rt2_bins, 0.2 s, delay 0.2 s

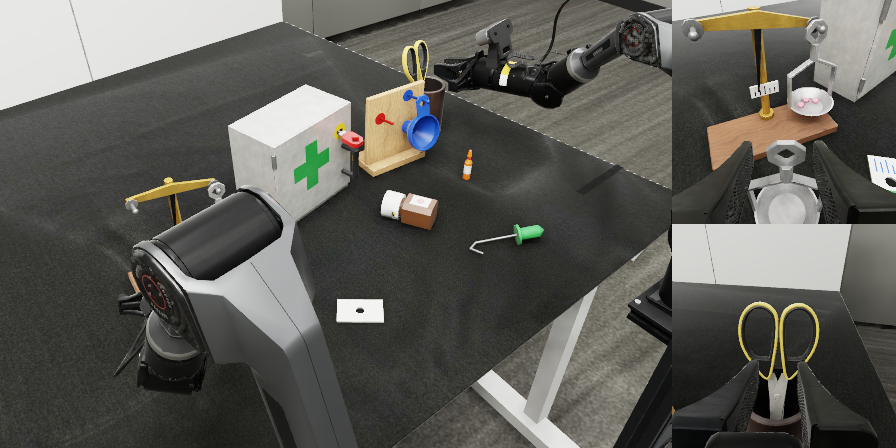R 573 -427 160, 98 13 -14, 13 -99 0, 28. L 432 239 112, 80 -50 -34, -53 -85 -1, 42. Camera -143 470 685, 59 -50 -64, -65 -76 -1

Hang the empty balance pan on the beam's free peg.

0 128 128 128 128 128 128 185 128 128 128 128 128 128 153
